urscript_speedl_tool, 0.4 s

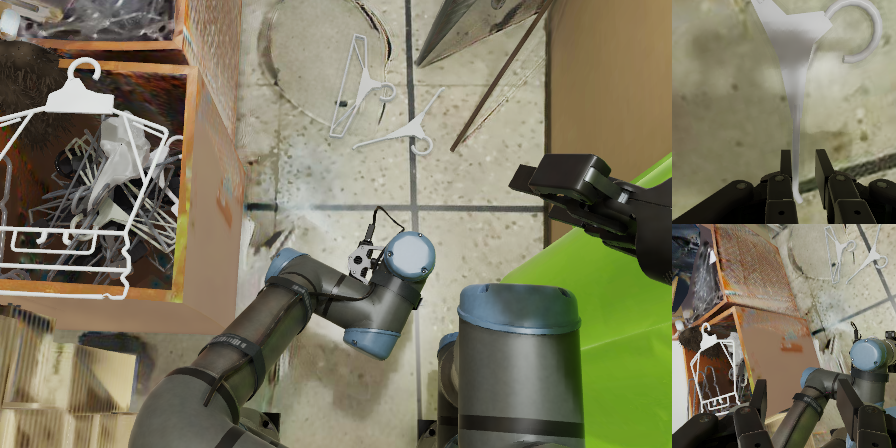R 164 470 174, -46 75 48, 74 62 -26, 50. L 98 1165 227, 1 100 1, 31 -2 95, 19. Camera 1211, -2 95 30, 100 2 0

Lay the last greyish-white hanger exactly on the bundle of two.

speedl(in_tool([0.000, 0.000, 0.000, 0.00, 0.00, 0.00]), a=5) # right
rq_move(109) # right
speedl(in_tool([-0.003, -0.004, 0.001, 0.01, -0.01, 0.02]), a=5) # left
rq_move(202) # left
